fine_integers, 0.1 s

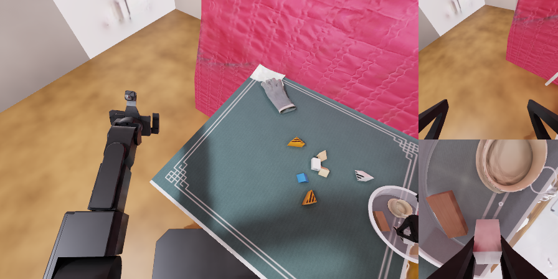R 248 -579 33, 0 0 -100, -25 -97 0, 27. L 612 261 149, 84 8 -54, 1 -99 -14, 99. Base. Camera 218 26 667, 50 -1 -87, -1 -100 1
24759,-57883,3277,-31146,3919,34,2734,61249,26051,14861,-26538,926,-14324,9905,0,0,0

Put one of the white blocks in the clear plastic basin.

24724,-57913,3136,-31172,3920,48,4058,61250,26050,14864,-26516,936,-14342,9905,0,0,0
